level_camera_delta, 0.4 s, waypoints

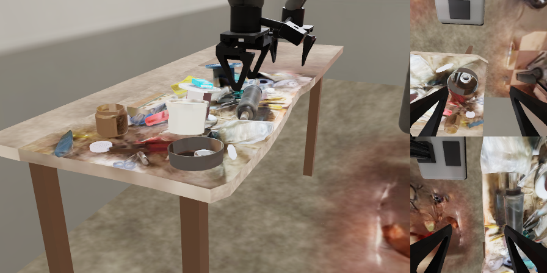R 222 236 1111, -3 100 1, -91 -3 42, 76. L 73 201 779, 0 100 0, -39 0 -92, 89. Camera 434, 0 38 92, 100 1 0

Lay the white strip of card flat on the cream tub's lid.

R435537434499481498462 L502501501
